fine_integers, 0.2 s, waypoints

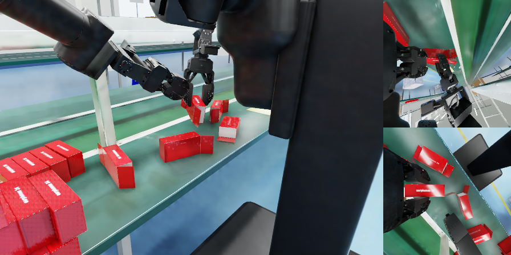R 264 -81 115, -7 20 -98, 61 79 12, 40. L 245 13 184, -6 -87 -49, -42 -42 81, 0. Camera -286 584 375, 60 -70 -38, -76 -65 1
26405,-8063,11475,-9551,-28485,-2485,3974,24498,1333,18409,20268,-4832,2032,0

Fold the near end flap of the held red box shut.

24441,-9751,12053,-7288,-29380,-2486,0,25088,-510,17753,19685,-4237,1791,0
